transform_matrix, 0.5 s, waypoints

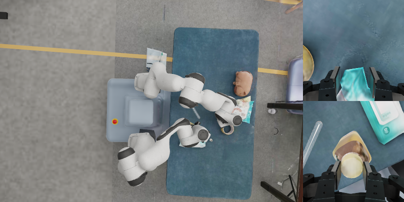R 314 -62 250, 0 0 -100, -43 -90 0, 29. L 579 41 68, 0 0 -100, -54 84 1, 36. Camera -56 107 2014, 3 0 -100, 99 11 3
right matrix: 0.904 -0.428 0.002 0.314 -0.428 -0.904 -0.003 -0.062 0.003 0.002 -1.000 0.250; gripper: 0.029
left matrix: -0.840 -0.542 -0.004 0.579 -0.542 0.840 0.004 0.041 0.001 0.006 -1.000 0.068; gripper: 0.036

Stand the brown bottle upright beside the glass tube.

right matrix: 0.905 -0.426 0.006 0.316 -0.426 -0.905 -0.001 -0.062 0.006 -0.001 -1.000 0.254; gripper: 0.014
left matrix: -0.847 -0.531 -0.007 0.581 -0.531 0.847 0.002 0.041 0.004 0.005 -1.000 0.094; gripper: 0.000
